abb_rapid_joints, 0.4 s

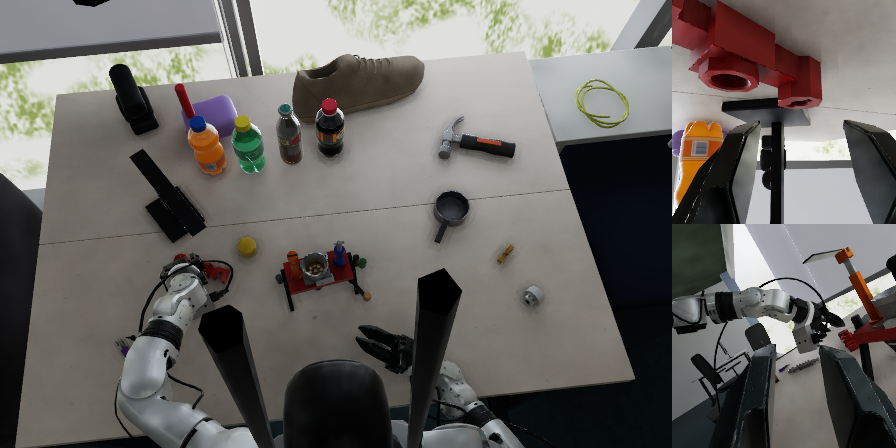R joints 3 -37 31 -4 69 -15 56, 213 -47 110, 41 83 37, 85 -20 -50, 24. L joints -67 66 -75 25 66 -16 -34, 403 299 49, 65 29 -70, -40 91 0, 46. Camera -27 12 1047, 44 -3 -90, -8 -100 -1
T_ROB_R: MoveAbsJ [2.7,-36.9,30.9,-3.7,68.6,-15.3,55.7], vmax, fine, tool0;
T_ROB_R: g_MoveTo 24.0;
T_ROB_L: MoveAbsJ [-66.9,65.9,-74.9,24.8,65.7,-15.7,-33.9], vmax, fine, tool0;
T_ROB_L: g_MoveTo 45.8;

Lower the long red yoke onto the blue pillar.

T_ROB_R: g_MoveTo 24.5;
T_ROB_L: MoveAbsJ [-67.1,60.7,-76.4,34.3,67.6,-16.6,-29.0], vmax, fine, tool0;
T_ROB_L: g_MoveTo 46.9;
